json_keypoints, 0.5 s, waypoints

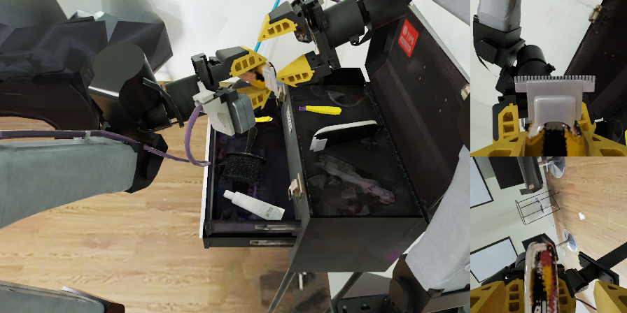R 342 -56 280, 1 89 -45, -24 -44 -87, 60. L 278 -27 294, 22 -97 14, -35 -21 -91, 32. Camera -79 45 563, 62 -6 -78, -10 -100 0
{"right": {"points": [340.9, -163.0, 334.7, 351.4, -38.5, 315.0, 332.1, -73.5, 245.8]}, "left": {"points": [251.5, 89.1, 277.0, 268.8, -32.2, 269.8, 286.8, -21.3, 317.4]}}

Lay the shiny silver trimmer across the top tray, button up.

{"right": {"points": [334.2, -163.8, 322.0, 337.0, -37.5, 323.3, 317.5, -61.0, 250.4]}, "left": {"points": [252.3, 92.6, 270.8, 270.0, -27.9, 271.0, 282.2, -19.0, 309.3]}}
